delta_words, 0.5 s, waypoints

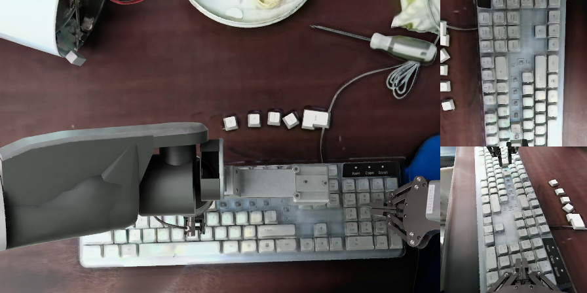R 208 951 115, -79 60 14, 17 -1 99, 0. L -31 936 122, 1 100 3, 3 3 -100, 15. Camera 985, 0 98 21, 100 0 0

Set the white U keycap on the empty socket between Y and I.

R right 2 down 4 near 2 tipnear 1 tipright 1 L down 12 tipaway 0 close 6
